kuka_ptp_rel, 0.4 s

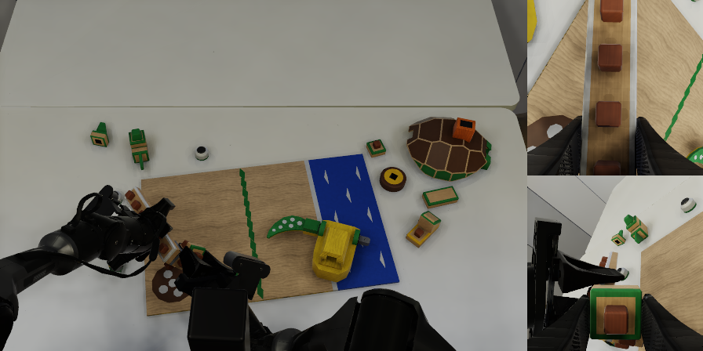R joints 74 117 -52 51 -58 24, 258 107 137, 82 54 -18, 26 -64 -72, 30. L joints -22 84 -39 -1 16 -68, 316 183 103, 51 -21 -84, 58 -63 52, 31. Camera -239 -34 1082, 58 3 -82, 6 -100 0

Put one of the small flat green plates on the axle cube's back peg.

R: PTP_REL {A1 0.27, A2 -0.21, A3 0.02, A4 0.93, A5 -0.21, A6 -0.56}
R: GRIP(0.0)
L: PTP_REL {A1 0.73, A2 -1.97, A3 1.78, A4 0.27, A5 -2.34, A6 -12.59}
L: GRIP(0.0)
